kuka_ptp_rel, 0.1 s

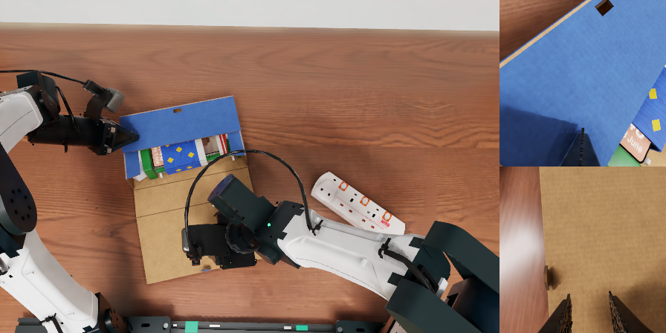R joints 55 96 46 -12 -22 -41, 161 78 56, -5 57 -82, 97 21 8, 27. L joints 19 117 76 -47 47 47, 391 267 78, 28 -67 -69, -56 -70 45, 0. Camera 43 1 750, 39 1 -92, 2 -100 -1

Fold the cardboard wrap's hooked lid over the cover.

R: PTP_REL {A1 -0.18, A2 0.30, A3 -0.43, A4 0.20, A5 -1.43, A6 0.34}
R: GRIP(26.1)
